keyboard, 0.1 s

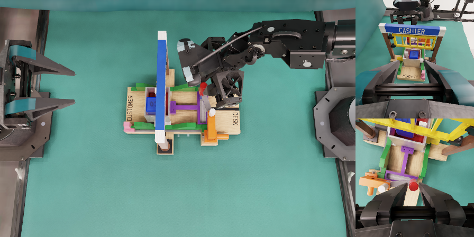R 65 559 204, -34 94 -6, -21 -2 98, 18. L -207 425 154, 93 36 8, 8 0 -100, 49. Camera 673, 0 98 22, 100 0 0

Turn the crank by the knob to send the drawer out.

R> a4 r1 s1 j1 x18
